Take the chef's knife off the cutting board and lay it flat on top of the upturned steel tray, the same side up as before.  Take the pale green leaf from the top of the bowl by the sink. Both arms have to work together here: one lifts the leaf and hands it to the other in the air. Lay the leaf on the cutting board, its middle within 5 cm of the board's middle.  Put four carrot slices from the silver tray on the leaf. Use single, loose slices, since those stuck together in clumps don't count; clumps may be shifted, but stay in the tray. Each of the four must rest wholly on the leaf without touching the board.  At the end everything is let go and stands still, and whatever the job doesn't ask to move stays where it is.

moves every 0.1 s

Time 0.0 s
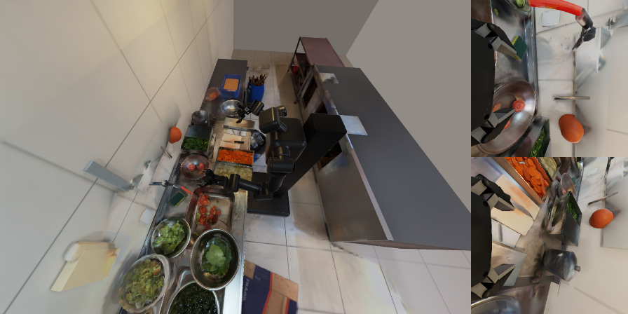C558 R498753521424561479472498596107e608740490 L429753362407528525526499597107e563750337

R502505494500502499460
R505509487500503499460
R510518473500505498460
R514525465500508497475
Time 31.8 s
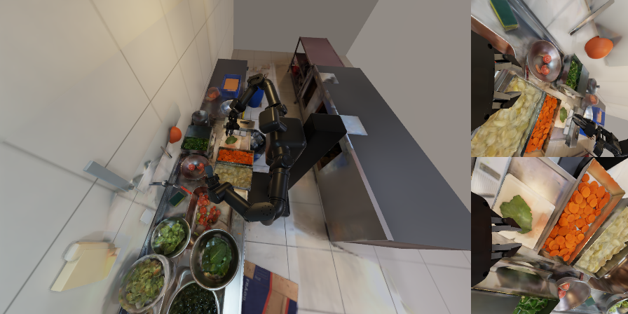C558 R487765479477592470410467470028e555656527 L458740358477571567595500532049e539674278

R521518504515505484500e459469470
R522515508515505486500e464474469
R522512511514505488500e469478470
R520509512513504490500e475482472
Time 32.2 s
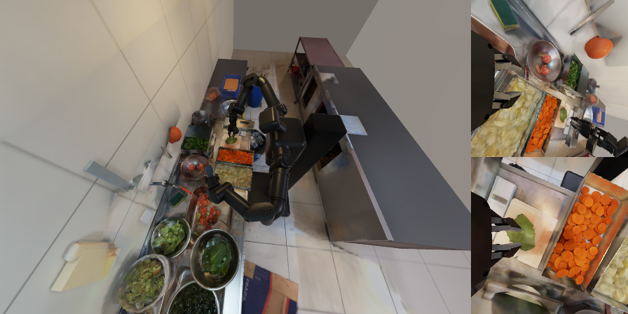C558 R495770482493599489404490473028e541646516 L458740358477571567595500532049e539674278

R517507512511503492500e480487476
R513505510509502494500e486491482
R509503507506502497500e492495489
R505501502e497497495
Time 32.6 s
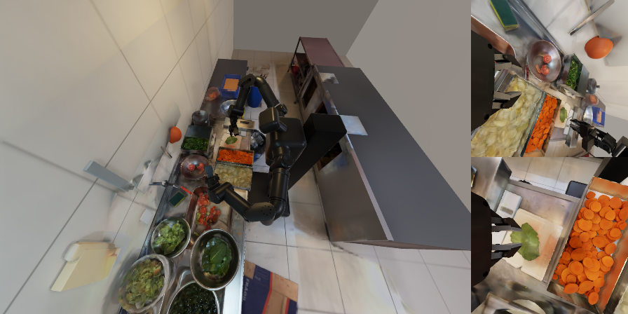C558 R499772485499600500403499476028e536643510 L458740358477571567595500532049e539674278

R502500501
hold
hold
hold
R500500492500500500517
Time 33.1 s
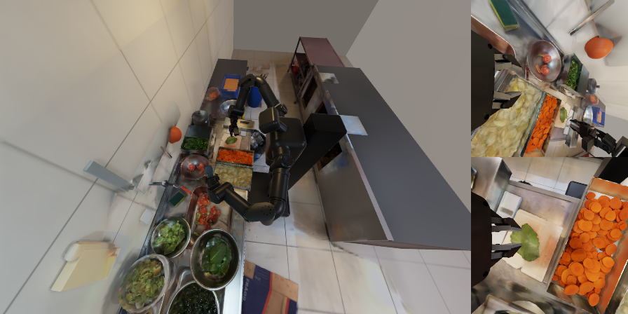C558 R500772485500600500403500476028e536642509 L458740358477571567595500532049e539674278

R500501483500500500517
R499504464500499499511
R499506451
R499506448
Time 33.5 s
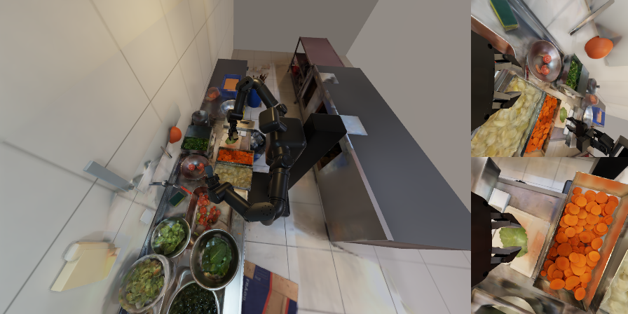C558 R498773471500600501403500477043e529644502 L458740358477571567595500532049e539674278

R501505453
R501504468
R500503479
R499502491
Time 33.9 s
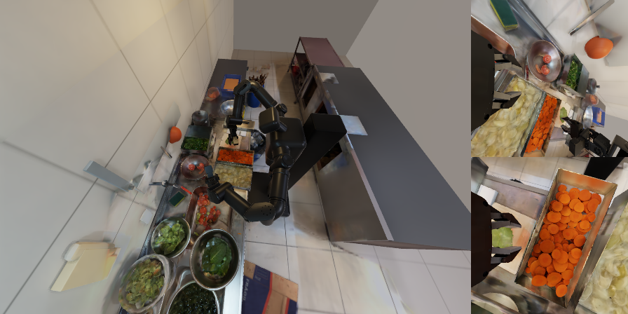C558 R498774460500600501403501476043e523646496 L458740358477571567595500532049e539674278

R499501496
hold
hold
R507500492500503499500
R514501485501505498500
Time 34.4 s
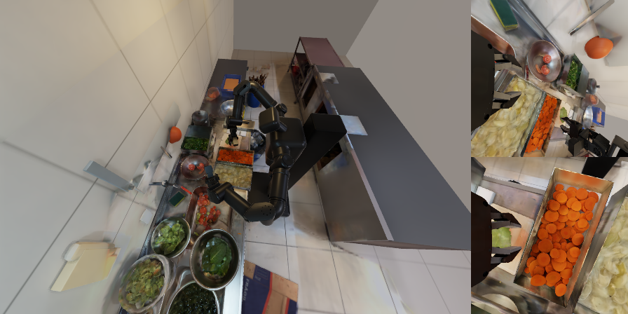C558 R499775458501600501402501478043e522647495 L458740358477571567595500532049e539674278

R530503469502508496500
R540505458504511494500
R546505450504511492500
R545505449504512493500
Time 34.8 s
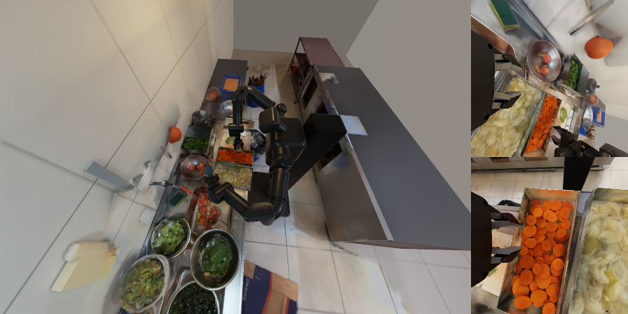C558 R515776442510599506401510498043e515653483 L458740358477571567595500532049e539674278

R542508452503512494500e482532468
R540510455503511494500e485537471
R531518466501506495500
R520524476
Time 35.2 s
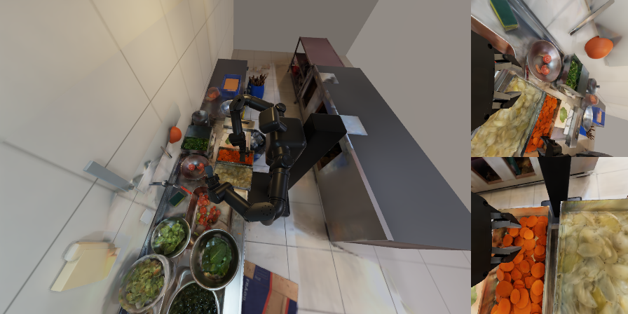C558 R528781426517598508402516511043e509664472 L458740358477571567595500532049e539674278

R511519489
R506512497e499527508
R500505500e500521512
R502502498
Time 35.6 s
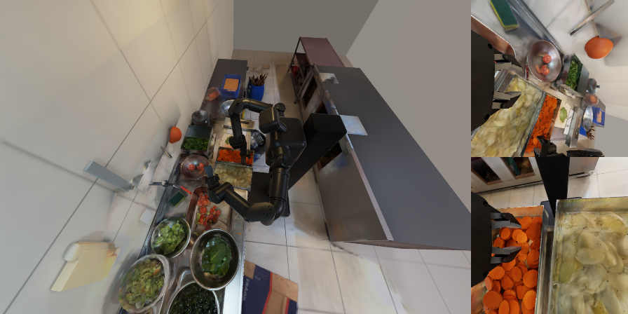C558 R530785425517598508402517510043e508672472 L458740358477571567595500532049e539674278

hold
hold
hold
R500504500501500501500
R502508501502500502500
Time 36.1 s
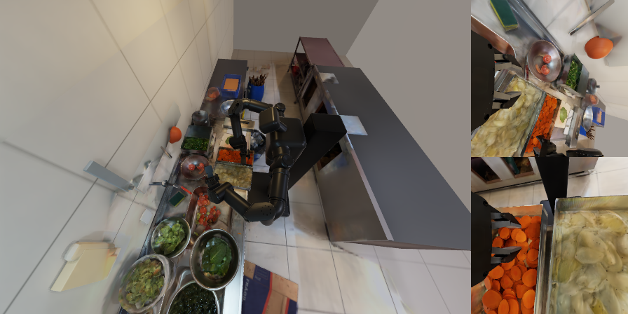C558 R530786424516598509402515511043e508674472 L458740358477571567595500532049e539674278

R504511501e500520502
R504512501501500501500e501524505
R504512500
R503510500
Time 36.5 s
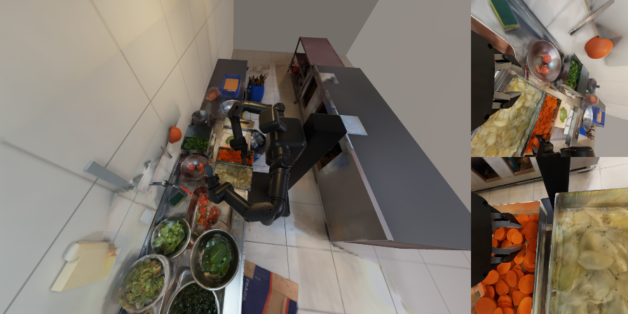C558 R531791425515598510401514511043e508680473 L458740358477571567595500532049e539674278

R501507501
R501505500e503517508
R501503500e503516508
R501503500
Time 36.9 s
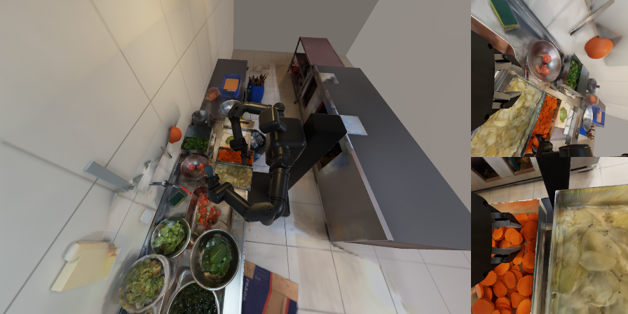C558 R531791425515598510402514511044e509684474 L458740358477571567595500532049e539674278

R501503500
R501503500
R501503500
R501502500
R501502500
R501503501
R501502500500500500478
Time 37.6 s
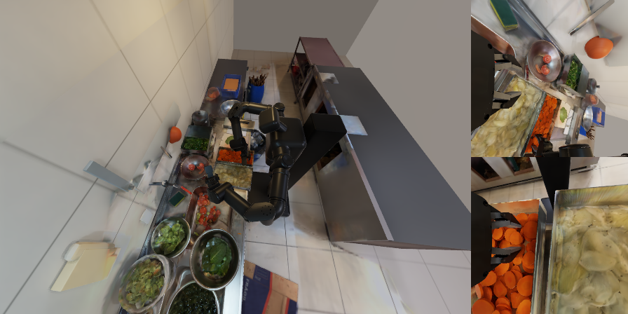C558 R531791425515598510401513511042e509684475 L458740358477571567595500532049e539674278

R500501500500500500478
R501499501500500499483e501504503
R501499500500500499493e501504502
R500500499500500500493
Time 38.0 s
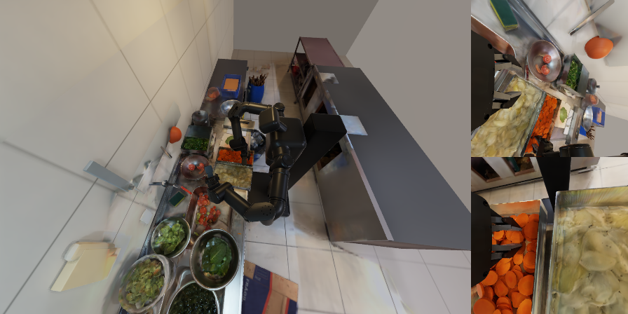C558 R531791425515598510402514510030e509685475 L458740358477571567595500532049e539674278

R500500500500500500493
hold
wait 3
R500500500498500501514
R500500500497500502509
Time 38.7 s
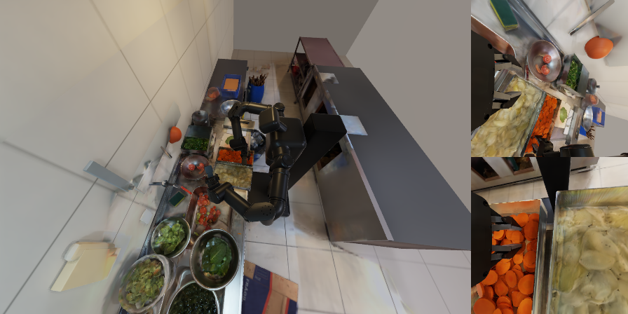C558 R531791425514599509401513510035e510685477 L458740358477571567595500532049e539674278

R501502499496501502506
R501504499495501503500e506511517
R501503500497500502500e505512514
R502502500
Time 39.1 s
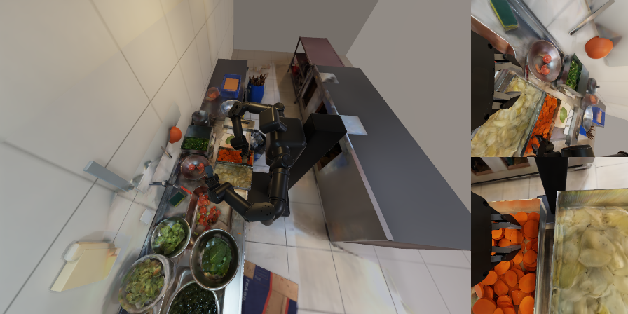C558 R531792425511599504401510511039e511687481 L458740358477571567595500532049e539674278

R502501500
R502501500
R502501500
R502501500
R502501500
R502501500
R502501500
R502501500499500499484
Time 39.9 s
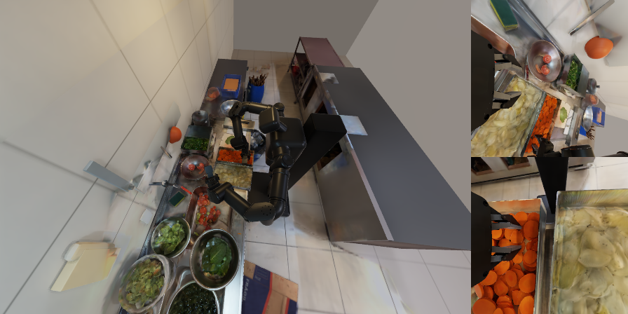C558 R531792425511599504401511510037e511688481 L458740358477571567595500532049e539674278

R502501500499500499484
R502501500500500500488
R503499501500500500493
R502499500500500499493
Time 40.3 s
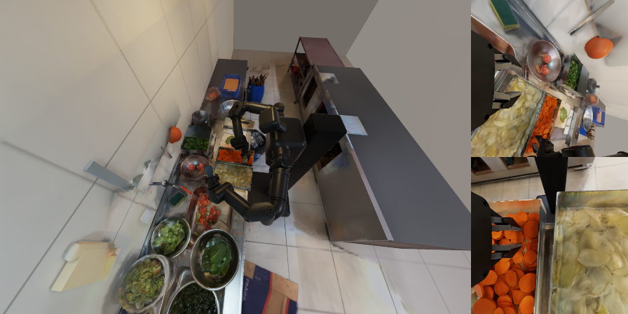C558 R531791425511599504401511510030e512688482 L458740358477571567595500532049e539674278

R501499500500500499493
Re501504502
Re502504503
hold
